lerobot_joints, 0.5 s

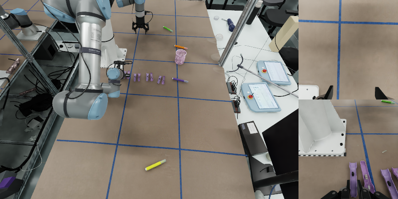R joints 3 -97 101 -8 91 0, 150 -233 29, 1 66 -75, 100 -2 0, 20. L joints -18 -108 -125 -82 -102 -167, 256 198 132, 0 0 -100, 100 -2 0, 88. Camera 419 -1125 1005, -3 56 -83, 100 7 1
{"right_j1.pos": 2.5, "right_j2.pos": -97.0, "right_j3.pos": 100.5, "right_j4.pos": -7.8, "right_j5.pos": 91.3, "right_j6.pos": -0.3, "right_grip.pos": 23, "left_j1.pos": -18.1, "left_j2.pos": -108.0, "left_j3.pos": -124.9, "left_j4.pos": -81.9, "left_j5.pos": -102.1, "left_j6.pos": -167.0, "left_grip.pos": 100}

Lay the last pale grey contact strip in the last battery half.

{"right_j1.pos": 1.6, "right_j2.pos": -94.8, "right_j3.pos": 113.4, "right_j4.pos": -35.2, "right_j5.pos": 82.4, "right_j6.pos": 14.5, "right_grip.pos": 16, "left_j1.pos": -18.1, "left_j2.pos": -108.0, "left_j3.pos": -124.9, "left_j4.pos": -81.9, "left_j5.pos": -102.1, "left_j6.pos": -167.0, "left_grip.pos": 100}
